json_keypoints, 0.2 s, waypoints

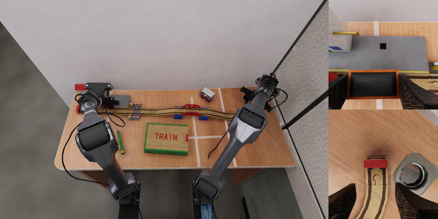R 390 -441 63, 11 -13 -99, -76 -65 0, 51. L 399 294 84, 49 1 -87, -2 -100 -2, 62. Camera -130 13 921, 50 -1 -86, -2 -100 0
{"right": {"points": [376.8, -425.9, 181.0, 417.0, -417.7, 62.7, 362.9, -464.2, 62.6]}, "left": {"points": [340.3, 293.5, 188.4, 398.6, 253.2, 83.3, 400.0, 334.9, 84.6]}}

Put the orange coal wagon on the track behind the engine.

{"right": {"points": [376.6, -426.1, 180.9, 416.9, -417.8, 62.6, 362.8, -464.4, 62.4]}, "left": {"points": [338.4, 313.3, 178.3, 395.4, 276.4, 73.6, 399.2, 344.9, 74.0]}}
